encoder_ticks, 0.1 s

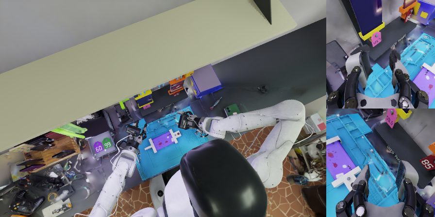R joints 10 -26 -41 -131 -29 25 5, 377 -88 138, 62 62 -49, 77 -60 22, 54. L joints 74 -30 -48 -122 44 6 -7, 423 114 177, 72 -64 -27, -68 -73 -6, 34. Camera 190 89 1228, 24 -11 -96, -41 -91 0
2163,1753,1579,561,1713,2338,2109,54,2886,1707,1497,659,2552,2111,1967,34

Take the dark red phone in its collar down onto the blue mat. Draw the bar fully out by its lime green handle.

2045,1749,1614,577,1755,2465,1916,55,2926,1684,1473,628,2581,2231,2035,34
